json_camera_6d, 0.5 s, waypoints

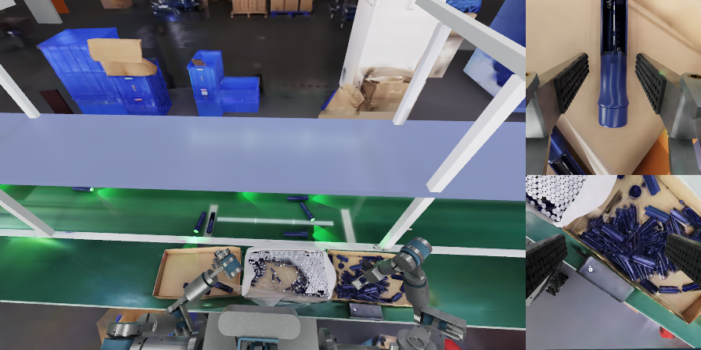R 425 448 1050, -4 50 86, 83 -47 31, 92. L -219 470 1288, -17 42 89, 83 -42 36, 47. Camera 1302, -1 -67 -74
{"right": {"position": [0.425, 0.448, 1.050], "rotation": [-0.563, -0.724, 0.398, 0.826, -0.470, 0.312], "gripper": 0.092}, "left": {"position": [-0.219, 0.470, 1.288], "rotation": [-0.529, -0.803, 0.276, 0.831, -0.423, 0.361], "gripper": 0.047}}

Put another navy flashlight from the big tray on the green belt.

{"right": {"position": [0.424, 0.449, 1.050], "rotation": [-0.564, -0.723, 0.399, 0.825, -0.469, 0.315], "gripper": 0.092}, "left": {"position": [-0.222, 0.475, 1.303], "rotation": [-0.518, -0.809, 0.277, 0.838, -0.415, 0.355], "gripper": 0.006}}
